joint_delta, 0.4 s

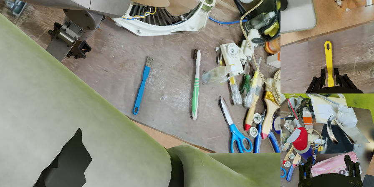R joints -25 28 45 -110 6 35 64, 368 -425 214, 75 34 -57, 41 -91 0, 72. L joints -48 74 92 -115 58 -36 -51, 241 297 15, -1 1 -100, 8 100 1, 20. Camera -8 282 707, 34 -24 -91, 43 -82 38

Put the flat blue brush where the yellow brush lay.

L480471482458410546402515
